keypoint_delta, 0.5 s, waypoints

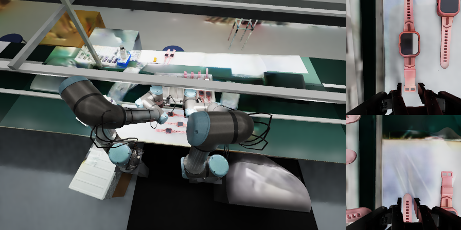R 125 1035 550, 0 100 0, -9 0 -100, 28. L -85 1036 569, 0 100 0, -9 0 -100, 36. Camera 1058, 2 88 47, 100 -2 0

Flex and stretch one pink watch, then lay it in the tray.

R500506500500499504500499495 L499507500501499504500499495
